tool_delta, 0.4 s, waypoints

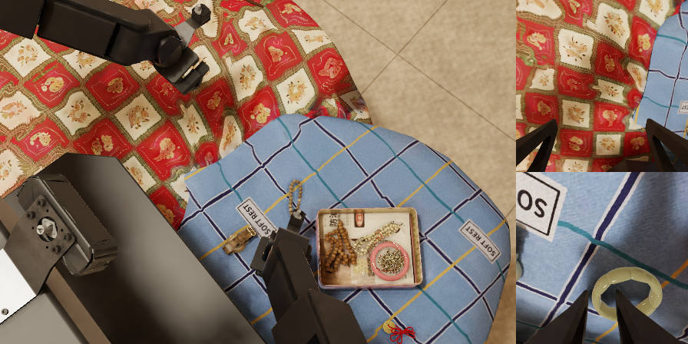R 33 1264 215, -12 99 -9, 93 8 -36, 28. L -148 1077 568, 14 98 14, 73 -1 -69, 89. Camera 1285, 0 95 32, 100 0 0

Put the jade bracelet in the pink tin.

R499496501501499500494 L500500500500500500501
